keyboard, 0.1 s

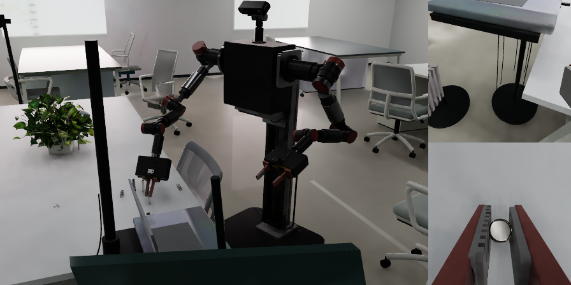R -280 818 1603, -15 82 -55, -97 0 25, 10. L 194 648 1383, -68 36 -64, -69 -1 73, 70. Base. Camera 868, 0 34 94, 100 0 0

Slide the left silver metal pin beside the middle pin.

R> d1 r1 w1 x4
